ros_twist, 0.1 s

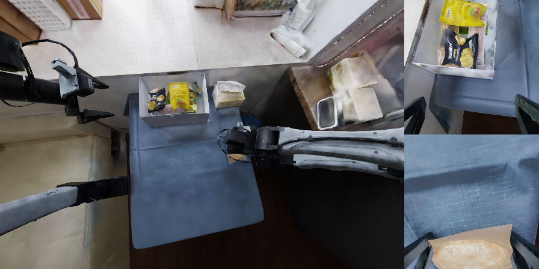R 82 -218 14, -1 0 -100, -20 -98 0, 81. L 298 254 211, 15 -64 -75, -99 -11 -11, 97. Camera 67 -6 569, 20 -9 -98, -16 -99 6

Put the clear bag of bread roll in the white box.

right_twist: {linear: {x: -0.003, y: -0.008, z: 0.079}, angular: {x: -0.03, y: 0.02, z: 0.00}}
right_gripper: {position: 0.080}
left_twist: {linear: {x: 0.000, y: 0.000, z: 0.000}, angular: {x: 0.00, y: 0.00, z: 0.00}}
left_gripper: {position: 0.098}
